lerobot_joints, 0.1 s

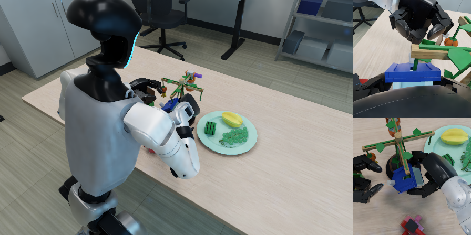R joints -39 -21 36 -26 -15 55 3, 264 37 128, -14 86 -48, 97 22 10, 52, tips -36 52 135, -39 113 127, -59 42 53. L joints -8 31 2 -25 -24 24 -2, 257 106 161, 12 -99 5, 99 12 0, 29, tips 25 65 119, 26 102 121, 54 44 49. Camera -220 -413 694, 55 48 -68, 66 -75 0
{"right_j1.pos": -38.6, "right_j2.pos": -21.3, "right_j3.pos": 36.0, "right_j4.pos": -25.7, "right_j5.pos": -15.1, "right_j6.pos": 54.9, "right_j7.pos": 2.7, "right_grip.pos": 54, "right_thumb_x.pos": -36.2, "right_thumb_y.pos": 52.5, "right_thumb_z.pos": 134.6, "right_index_x.pos": -38.7, "right_index_y.pos": 112.5, "right_index_z.pos": 127.2, "right_middle_x.pos": -59.1, "right_middle_y.pos": 42.1, "right_middle_z.pos": 53.0, "left_j1.pos": -7.7, "left_j2.pos": 30.5, "left_j3.pos": 1.8, "left_j4.pos": -24.8, "left_j5.pos": -23.8, "left_j6.pos": 24.5, "left_j7.pos": -1.9, "left_grip.pos": 30, "left_thumb_x.pos": 25.4, "left_thumb_y.pos": 65.0, "left_thumb_z.pos": 118.6, "left_index_x.pos": 25.9, "left_index_y.pos": 102.0, "left_index_z.pos": 121.0, "left_middle_x.pos": 54.4, "left_middle_y.pos": 44.2, "left_middle_z.pos": 48.6}

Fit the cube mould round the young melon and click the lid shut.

{"right_j1.pos": -35.0, "right_j2.pos": -19.8, "right_j3.pos": 30.9, "right_j4.pos": -23.0, "right_j5.pos": -10.7, "right_j6.pos": 47.9, "right_j7.pos": 2.7, "right_grip.pos": 6, "right_thumb_x.pos": -36.2, "right_thumb_y.pos": 52.5, "right_thumb_z.pos": 134.6, "right_index_x.pos": -38.7, "right_index_y.pos": 112.6, "right_index_z.pos": 127.2, "right_middle_x.pos": -59.1, "right_middle_y.pos": 42.1, "right_middle_z.pos": 53.0, "left_j1.pos": -7.7, "left_j2.pos": 30.5, "left_j3.pos": 1.8, "left_j4.pos": -24.8, "left_j5.pos": -23.8, "left_j6.pos": 24.5, "left_j7.pos": -1.9, "left_grip.pos": 36, "left_thumb_x.pos": 25.2, "left_thumb_y.pos": 65.8, "left_thumb_z.pos": 118.5, "left_index_x.pos": 25.7, "left_index_y.pos": 101.3, "left_index_z.pos": 120.8, "left_middle_x.pos": 54.4, "left_middle_y.pos": 44.2, "left_middle_z.pos": 48.6}
